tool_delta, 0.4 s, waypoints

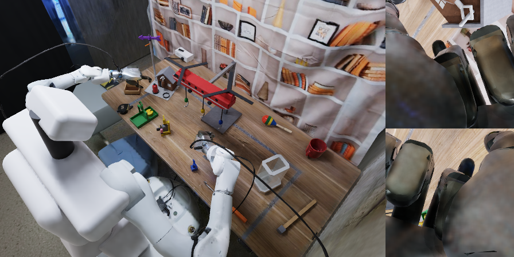R 71 1005 665, 45 67 59, 73 10 -67, 22, tips -41 -145 241, -40 -175 241, -18 -139 143, 9 -133 147, 29 -139 138. L -297 1047 1140, 43 87 24, 81 -49 33, 49, tips -17 145 234, -17 203 233, 1 151 133, 23 148 131, 42 154 122. Camera 1185, 0 80 60, 100 0 0

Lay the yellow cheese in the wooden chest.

R500500500500500500502t500499500i500500500r500500500 L421497528522479541503t500500500i500499500
